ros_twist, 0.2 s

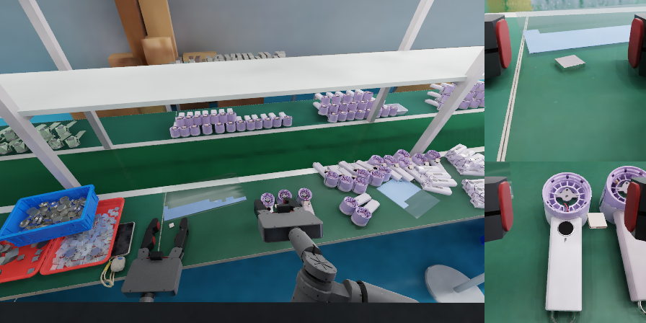R 656 -120 127, 79 7 -60, 8 -100 -1, 106. L 626 324 24, 99 2 -10, 2 -100 -5, 106. Base. Camera 132 1 847, 74 1 -68, 0 -100 0

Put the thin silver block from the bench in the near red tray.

right_twist: {linear: {x: 0.000, y: 0.000, z: 0.000}, angular: {x: 0.00, y: 0.00, z: 0.00}}
right_gripper: {position: 0.106}
left_twist: {linear: {x: -0.001, y: -0.003, z: -0.009}, angular: {x: 0.00, y: 0.00, z: -0.01}}
left_gripper: {position: 0.106}
cmd_vel: {linear: {x: 0.000, y: 0.000}, angular: {z: 0.00}}
